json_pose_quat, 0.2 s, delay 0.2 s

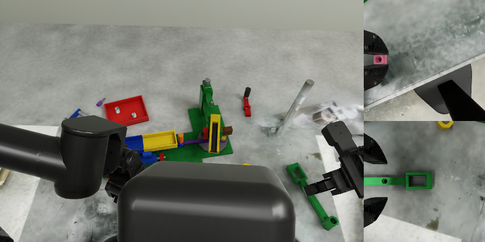R 318 -348 67, 24 9 -97, 35 -94 0, 55. L 231 142 96, -10 -8 -99, -91 41 6, 16. Camera -20 18 833, 59 2 -81, 4 -100 0
{"right": {"position": [0.318, -0.348, 0.067], "rotation": [0.024, -0.976, -0.178, -0.127], "gripper": 0.055}, "left": {"position": [0.231, 0.142, 0.096], "rotation": [0.066, 0.545, -0.836, 0.007], "gripper": 0.016}}

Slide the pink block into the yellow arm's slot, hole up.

{"right": {"gripper": 0.056}, "left": {"position": [0.253, 0.108, 0.103], "rotation": [0.047, 0.662, -0.748, 0.015], "gripper": 0.000}}
